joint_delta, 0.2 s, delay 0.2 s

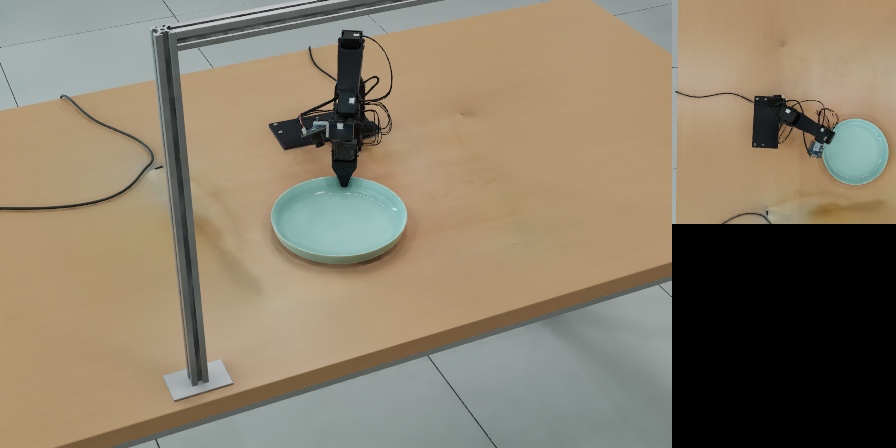R joints 116 -10 48 20 -91, 112 -59 27, 32 -18 -93, 81 -46 36, 3. Camera 1295 -588 880, -75 33 -58, 40 92 0

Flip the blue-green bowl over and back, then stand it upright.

R504382479533509497
